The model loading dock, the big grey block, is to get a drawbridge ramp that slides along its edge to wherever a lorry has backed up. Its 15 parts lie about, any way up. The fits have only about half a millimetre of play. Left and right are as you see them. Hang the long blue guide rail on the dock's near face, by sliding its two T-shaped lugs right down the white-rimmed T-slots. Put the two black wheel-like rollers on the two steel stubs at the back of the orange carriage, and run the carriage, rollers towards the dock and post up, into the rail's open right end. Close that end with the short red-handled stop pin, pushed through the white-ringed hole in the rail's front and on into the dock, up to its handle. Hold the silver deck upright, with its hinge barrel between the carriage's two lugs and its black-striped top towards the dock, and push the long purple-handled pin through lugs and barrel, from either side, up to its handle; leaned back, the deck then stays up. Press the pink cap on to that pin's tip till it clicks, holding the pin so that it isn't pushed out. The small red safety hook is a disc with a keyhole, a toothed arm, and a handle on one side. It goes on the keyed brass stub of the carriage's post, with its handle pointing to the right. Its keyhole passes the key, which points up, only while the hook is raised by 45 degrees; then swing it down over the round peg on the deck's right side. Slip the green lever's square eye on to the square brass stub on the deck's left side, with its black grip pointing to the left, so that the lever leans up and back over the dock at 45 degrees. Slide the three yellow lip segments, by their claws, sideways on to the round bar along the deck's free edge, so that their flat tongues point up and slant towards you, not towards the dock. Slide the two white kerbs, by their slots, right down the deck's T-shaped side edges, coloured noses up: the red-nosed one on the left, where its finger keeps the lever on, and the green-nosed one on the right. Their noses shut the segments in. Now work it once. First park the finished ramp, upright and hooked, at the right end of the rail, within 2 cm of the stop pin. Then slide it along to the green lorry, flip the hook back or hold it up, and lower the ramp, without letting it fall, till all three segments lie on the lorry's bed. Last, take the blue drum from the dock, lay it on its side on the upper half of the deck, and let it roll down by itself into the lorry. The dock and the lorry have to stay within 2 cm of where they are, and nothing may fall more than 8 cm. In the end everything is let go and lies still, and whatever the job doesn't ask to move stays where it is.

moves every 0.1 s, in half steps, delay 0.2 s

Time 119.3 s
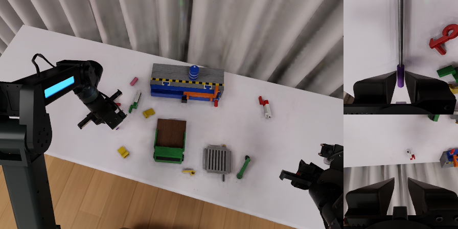C567 R586644280516570569404494528021 L450689322522595479570499572012

L500504500
L500508500
L500510500
L500512502502502500490
L500512502
L501512504
L500508502502500502514
L500506502502500502512
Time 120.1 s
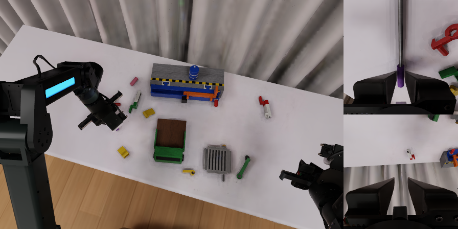C567 R586644280516570569404494528021 L450691322522595480570499571012

L501504504502500500510
L501500506
L501500504
L501500504
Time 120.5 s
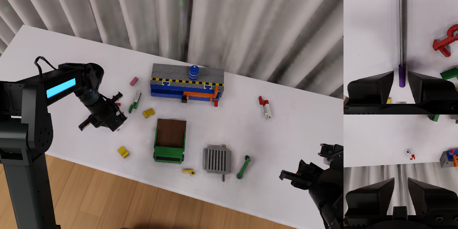C567 R586644280516570569404494528021 L450692321521596480570499571023

hold
hold
hold
hold
